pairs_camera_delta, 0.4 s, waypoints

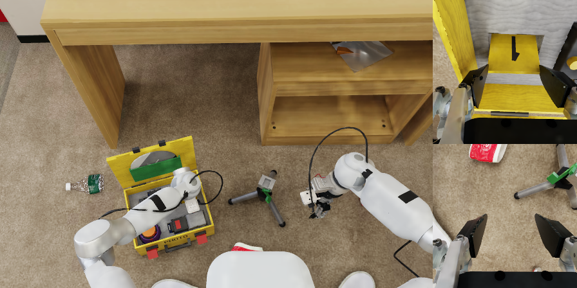R 313 225 1337, -24 50 83, -25 -86 45, 61. L -117 193 1563, -7 17 98, -96 26 -11, 66. Camera 1581, -1 -47 -88

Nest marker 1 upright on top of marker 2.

R: rotation rx=+0.0 ry=+0.0 rz=-0.1 grip=-1 | L: position x=+0 y=+0 z=+0 rotation rx=-0.1 ry=+0.0 rz=+0.0 grip=+13
